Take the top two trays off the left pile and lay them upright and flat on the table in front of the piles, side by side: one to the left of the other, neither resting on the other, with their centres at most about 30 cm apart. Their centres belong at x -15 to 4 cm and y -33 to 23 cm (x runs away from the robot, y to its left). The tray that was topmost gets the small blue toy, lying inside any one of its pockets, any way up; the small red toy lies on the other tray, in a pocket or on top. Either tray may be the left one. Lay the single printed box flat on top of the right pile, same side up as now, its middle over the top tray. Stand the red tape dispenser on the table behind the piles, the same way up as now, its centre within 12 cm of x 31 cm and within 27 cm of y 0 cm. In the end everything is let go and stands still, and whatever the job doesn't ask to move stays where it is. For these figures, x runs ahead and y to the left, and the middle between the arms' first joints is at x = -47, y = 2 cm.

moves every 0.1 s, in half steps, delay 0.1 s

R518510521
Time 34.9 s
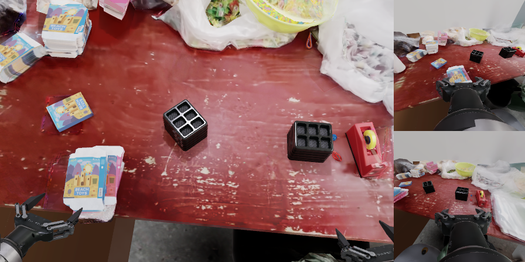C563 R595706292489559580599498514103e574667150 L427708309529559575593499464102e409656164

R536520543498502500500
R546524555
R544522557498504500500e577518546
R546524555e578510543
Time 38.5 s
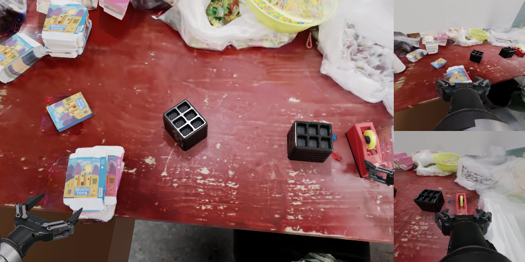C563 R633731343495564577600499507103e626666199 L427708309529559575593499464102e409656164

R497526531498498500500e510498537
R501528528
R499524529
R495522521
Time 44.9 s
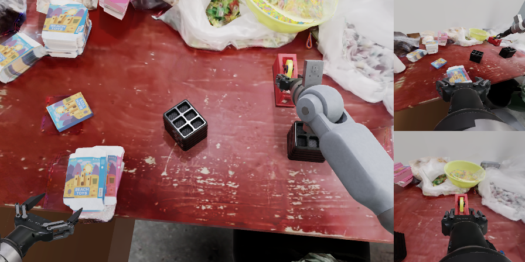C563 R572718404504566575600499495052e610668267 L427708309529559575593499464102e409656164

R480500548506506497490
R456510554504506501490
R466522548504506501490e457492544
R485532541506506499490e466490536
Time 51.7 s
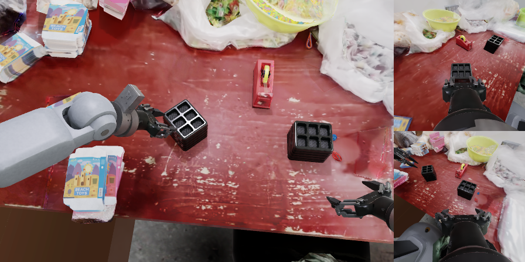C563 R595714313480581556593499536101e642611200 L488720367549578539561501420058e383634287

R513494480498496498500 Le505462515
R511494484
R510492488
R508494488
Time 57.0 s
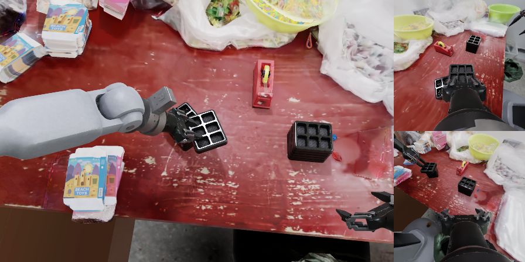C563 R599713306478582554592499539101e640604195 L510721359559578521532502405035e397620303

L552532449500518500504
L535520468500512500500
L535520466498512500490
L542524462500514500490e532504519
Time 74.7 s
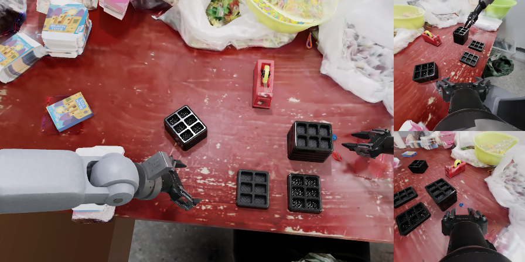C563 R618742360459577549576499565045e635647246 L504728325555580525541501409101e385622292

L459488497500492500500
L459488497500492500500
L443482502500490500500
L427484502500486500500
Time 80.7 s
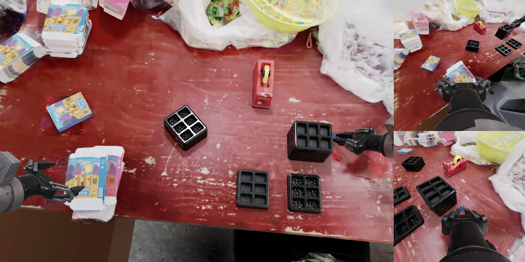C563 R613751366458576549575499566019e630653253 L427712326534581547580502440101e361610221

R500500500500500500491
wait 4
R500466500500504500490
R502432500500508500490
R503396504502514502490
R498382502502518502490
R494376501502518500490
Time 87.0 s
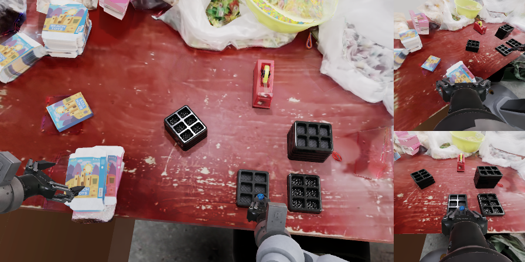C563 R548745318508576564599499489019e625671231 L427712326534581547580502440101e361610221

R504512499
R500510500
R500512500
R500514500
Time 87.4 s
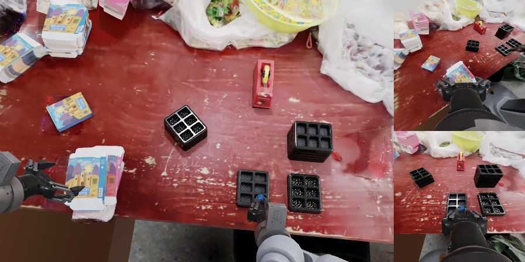C563 R549747318508576564599499489019e625671231 L427712326534581547580502440101e361610221

R500510498500500500514
R500504500500500500506
hold
hold
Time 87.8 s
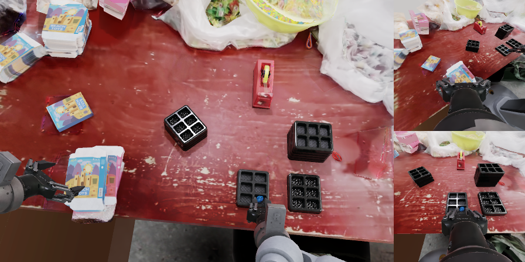C563 R549749318508576564599499489026e625671231 L427712326534581547580502440101e361610221

hold
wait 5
R501478496500494500500
R503456491500490500500
R534458498502480500500
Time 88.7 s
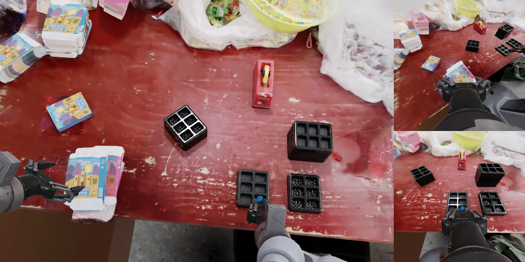C563 R548747317506577564600499492025e627669230 L427712326534581547580502440101e361610221

R560472504502472500500
R574484506501480496500
R572486508502484498513
R572492508502484498513
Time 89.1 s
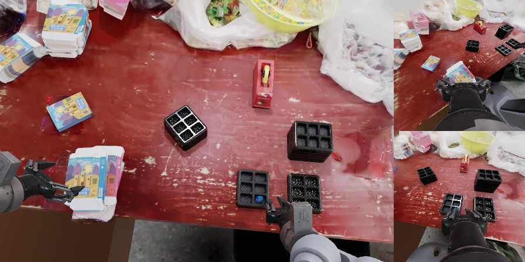C563 R557742317495577564600500508027e636653225 L427712326534581547580502440101e361610221

R591496511501484496510e527430459
R584498514502478498500e522434462
R588502517499476496500
R578504515499480494500
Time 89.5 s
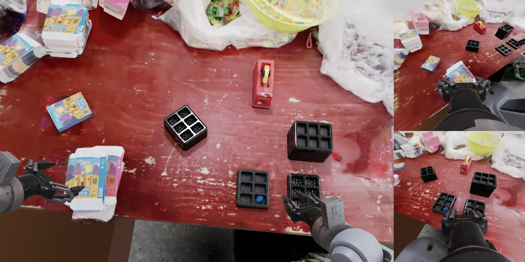C563 R570741319484576563597501524037e641640218 L427712326534581547580502440101e361610221

R575498526501480496500
R574500528502478498500
R589500535501478496500
R584500540502480498500
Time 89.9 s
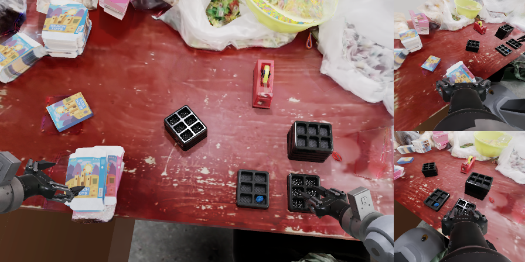C563 R583742322473576559591500541037e643634216 L427712326534581547580502440101e361610221

R583498545502482498500
R579498545502480498500
R552498534504488497500
R553498536504490497500
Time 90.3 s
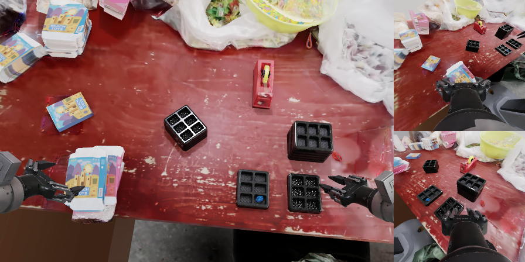C563 R597742329466577554584500554037e643634219 L427712326534581547580502440101e361610221

R551500536500484500500
R569498549502486498500
R553498538504490497500e491530520
R540500532502492500500e491528518
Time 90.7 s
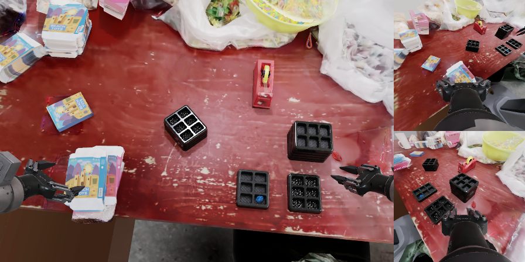C563 R606742335460576551578499562037e642638223 L427712326534581547580502440101e361610221

R533502525500492500500
R535500526502494498500
R530498523502496500500
R523500516500496500500
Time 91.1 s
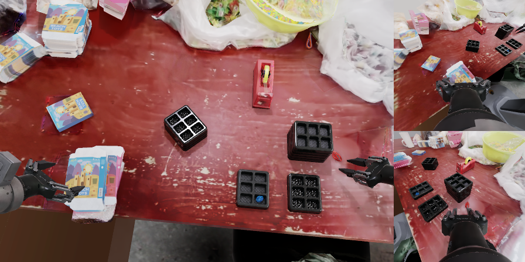C563 R612742340457576549574499567037e641642227 L427712326534581547580502440101e361610221

R518500513500496498500
R514498512
R512500510502496500500
R512500508
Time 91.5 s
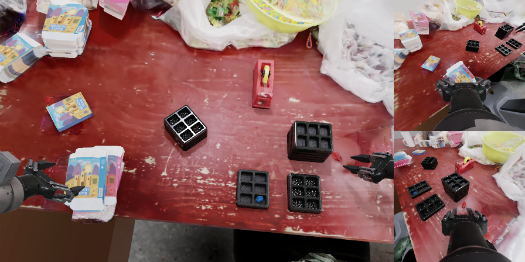C563 R616742342456576547573499569037e640644230 L427712326534581547580502440101e361610221

R512500510
R512500510500496500500
R507500507
R507500505
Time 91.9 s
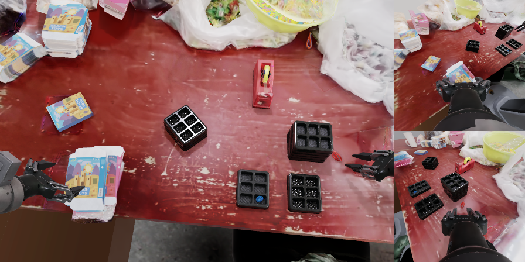C563 R617742343455576546571500570037e639645232 L427712326534581547580502440101e361610221

hold
hold
hold
R493508505500512498500
R487518508500526498500
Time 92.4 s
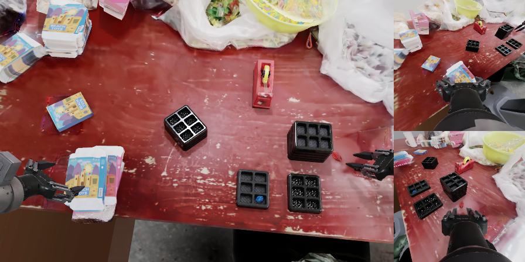C563 R618742345456576548572499569037e639645232 L427712326534581547580502440101e361610221

R478524502500530500500
R480524501498528500500
R482522503498518502500
R485518507500508502500
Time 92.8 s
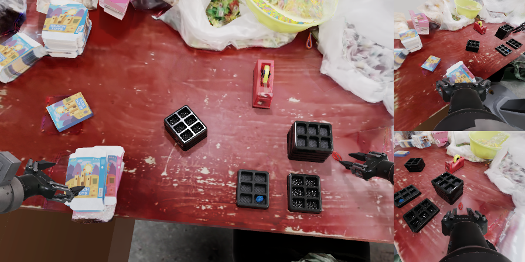C563 R615746347467576555584498553037e639646229 L427712326534581547580502440101e361610221

R491518508500506500500
R495514507
R495514505498504500500
R496512503
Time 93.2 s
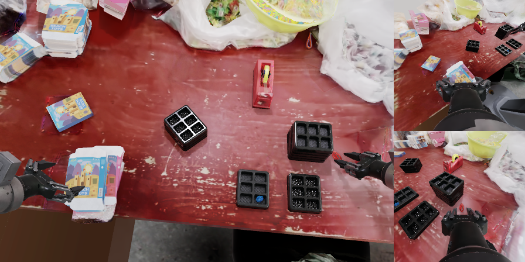C563 R613749349468576556586498550037e638648230 L427712326534581547580502440101e361610221

R496510503
R499510504
R499512504
R498508502500502500472
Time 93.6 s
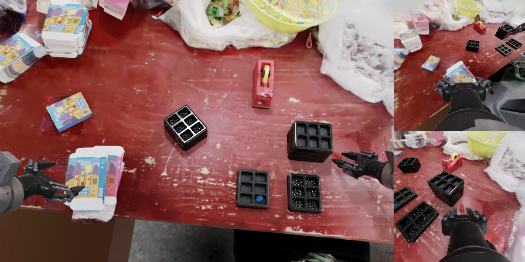C563 R612751350469576556587499550037e637650231 L427712326534581547580502440101e361610221

R500502502500502500472
R500500498500500500479
R500502498500500500492
R500502498500500500491
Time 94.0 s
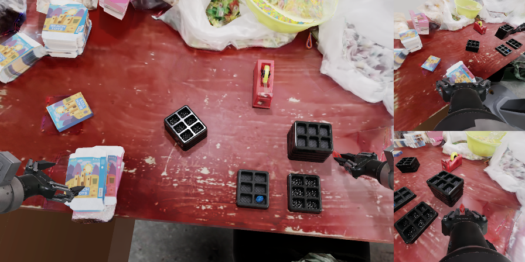C563 R612751350469576557587499549018e637650232 L427712326534581547580502440101e361610221

R500502498500500500491
hold
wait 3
R504478485500494500490
R505454471500488500490
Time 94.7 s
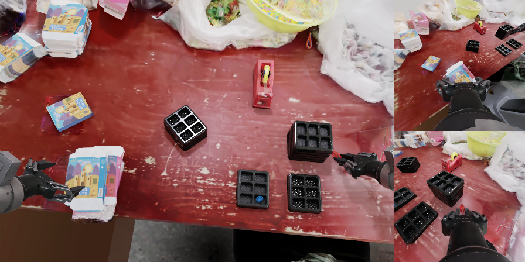C563 R611751349468576556587499550018e638649231 L427712326534581547580502440101e361610221

R500456453500484500490
R482470444502484500490
R472484432500484500490
R481494450498490498490
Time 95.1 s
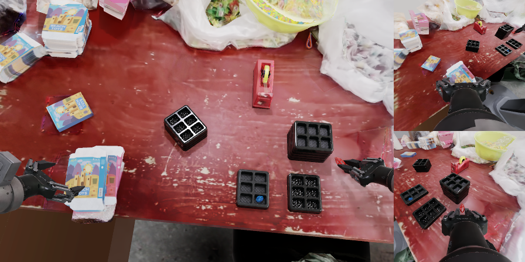C563 R610744340463576553581499559018e641643225 L427712326534581547580502440101e361610221

R471492462500488498490
R454490457500484500490
R446490446500480500490
R466494465500488500490
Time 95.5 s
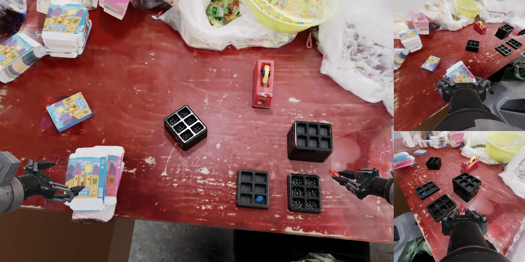C563 R603743331458576549575498566018e642638221 L427712326534581547580502440101e361610221

R458494481500490500490
R445494487500488500490
R437492486500486500490e495514497
R448492493500488500490e496516499
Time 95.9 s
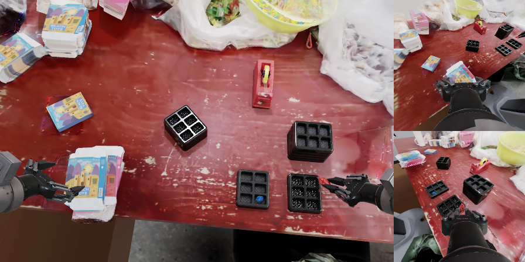C563 R594742326454577545569498572018e642637220 L427712326534581547580502440101e361610221

R459504495500490502490
R469514497500490502490
R475516498500490500490
R484514499500494500490
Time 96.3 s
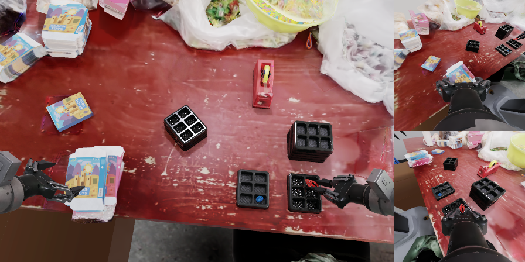C563 R586743325451576542563499578018e641640221 L427712326534581547580502440101e361610221

R486508502500494500490
R490508502
R490504504502496500490
R494502503
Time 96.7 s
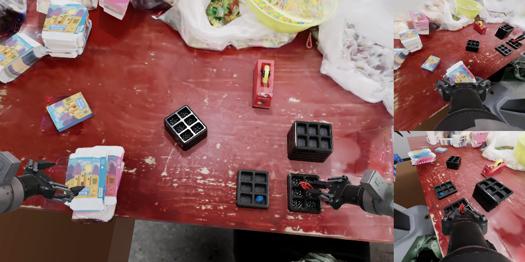C563 R584745324449576539560499580018e641643222 L427712326534581547580502440101e361610221

R499504504
R501508504
R503512504
R502508502500500500514
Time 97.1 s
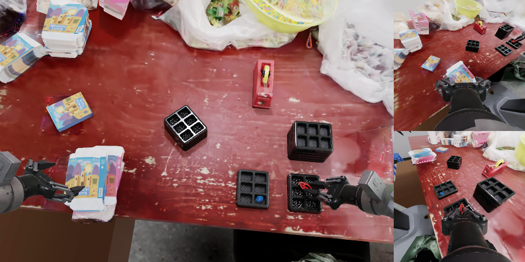C563 R583746324449576540559498580018e641643222 L427712326534581547580502440101e361610221

R500504500500500500514
R500500500500500500512
hold
hold
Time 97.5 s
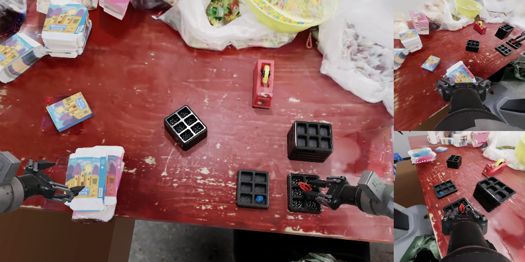C563 R583747324449576540560498580031e640643223 L427712326534581547580502440101e361610221

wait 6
R504484497500506500500 L481512519504498497500
R509466494498510500500 L462524539506496497500
R509472494498506498500 L462524527
R511474492500512498540 L462522527502496498500
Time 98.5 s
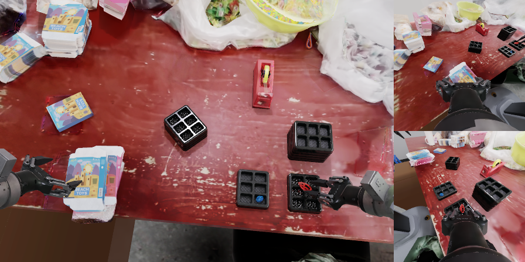C563 R584744324450577541563499578031e641640221 L423714331534580550581502442101e361611223

R514468485498520498540 L460526537503498495500
R518462477495522497540 L443536544504496497500
R509474484498512498540 L460524527
R512468478498512498531 L460524527502496500500
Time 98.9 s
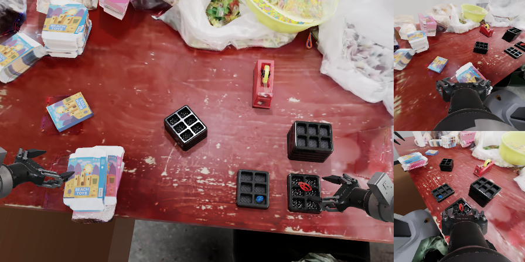C563 R587738322457578545572499569077e643633216 L416718338535577553582501443101e361612228

R523456470498518498519 L460528537506496497500
R528444465497520496507 L445536544506496497500
R514466475497512496500 L460526525
R514466475497510496500 L458522527502496500500
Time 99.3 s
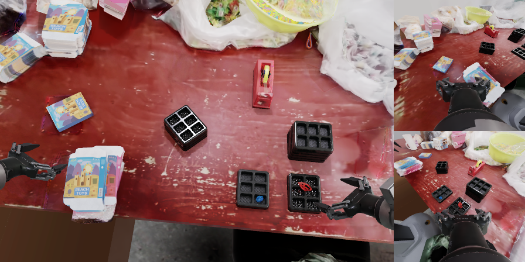C563 R591729317464579549580499560101e644622210 L408723346536574556583502444101e361614234

R521458468498516498500 L458526538504496497500
R530450462497518496500 L445534544506496497500
R514468473498510498500 L460524527
R512470478498512498500 L458526525502496500500
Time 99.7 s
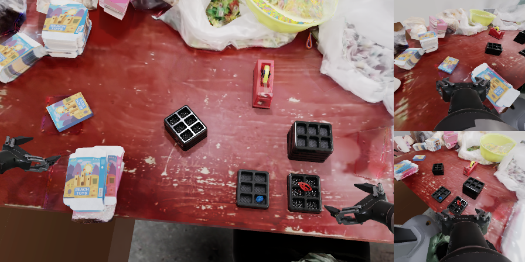C563 R594721311470580551586499552101e643609205 L401727353537572560584502446101e361616241

R520460474498520498500 L458528538504496497500
R525450467497522496500 L445536544504496497500
R515468479498512498500e486444488 L456524526
R503486493e494472501 L456524526502496500500
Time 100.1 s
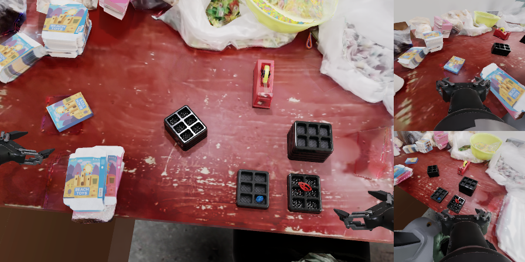C563 R598714307477582553592499540101e641599201 L394732361537569562585501448101e362618248

L453526536506496497500
L448532539506496499500
L454524526e508526521
L465520520500498500500e507528515
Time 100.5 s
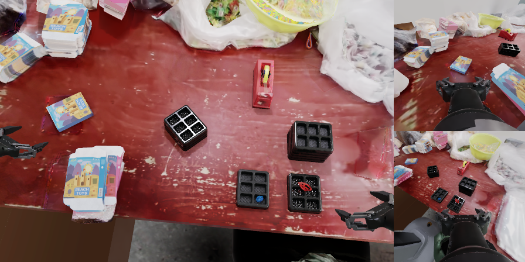C563 R598713306478582553592499540101e640596201 L386737367537566565586501449101e364622256

L470514525502498498500
L471514523504496499500
L473512519
L480510514
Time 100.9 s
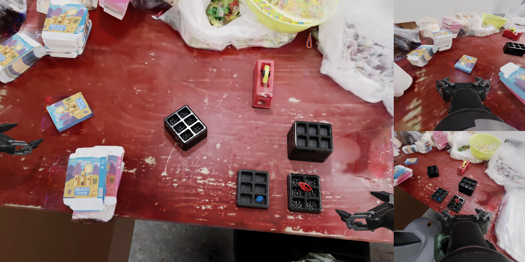C563 R598713306478582553592499540101e640596201 L381740372537565567587501451101e366626259

L484508511502500500500
L485506509
L487508506
L491506506
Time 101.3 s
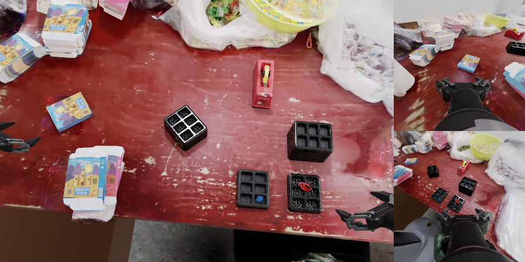C563 R598713306478582553592499540101e640596201 L378741374537564567587502451101e367629262

L491506506502498498500
L491504506
L492504503
L496500503
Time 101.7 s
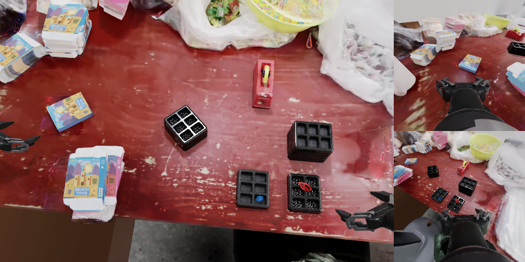C563 R598713306478582553592499540101e640596201 L377742375537563568588501452101e368630264

hold
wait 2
L512520520
L523540539
L527542540
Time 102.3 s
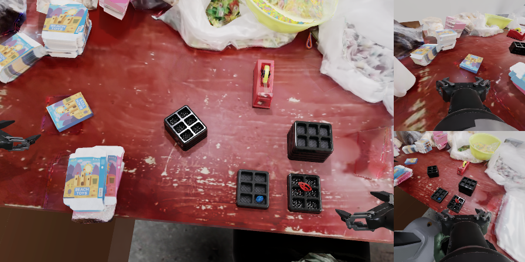C563 R598713306478582553592499540101e640596201 L378745378537563568588501452101e369632266

L522526535
L526518534
L547510528
L556500521
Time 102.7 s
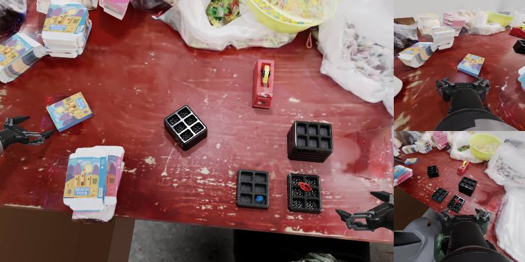C563 R598713306478582553592499540101e640596201 L385751385537563568588501452101e374638273

L560496516
L562496518
L561496524e507512505
L558496531e510516509
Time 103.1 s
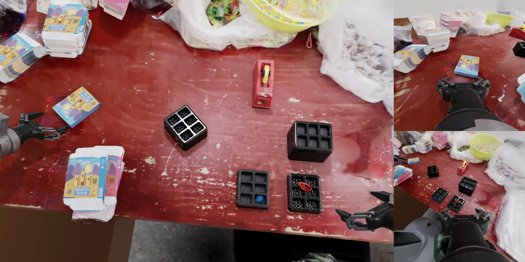C563 R598713306478582553592499540101e640596201 L396751389536564568588501452101e375638274

L545488525
L531478517
L517454493
L513436469
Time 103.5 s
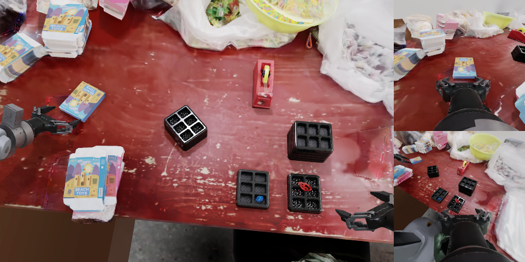C563 R598713306478582553592499540101e640596201 L404748392537563568588501452101e375639275

L509458472
L519484491
L510498500
hold
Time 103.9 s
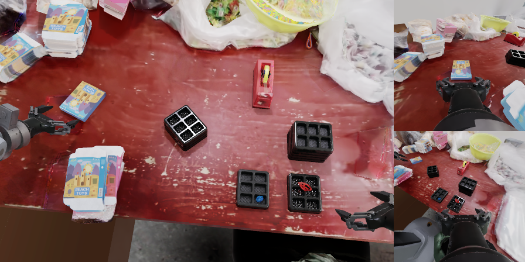C563 R598713306478582553592499540101e640596201 L405742388537563568588501452101e372634270

hold
L507514517500502502500
L513526530500506502500
L513524526
L497522519
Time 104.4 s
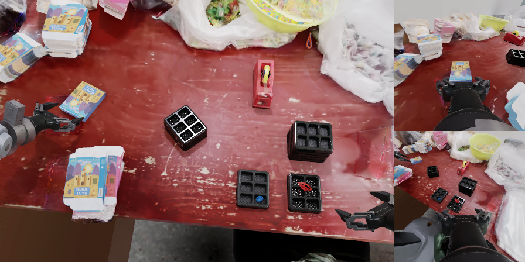C563 R598713306478582553592499540101e640596201 L408744392539563567586501449101e374636274

L498524514
L510522512
L506518511
L501514508
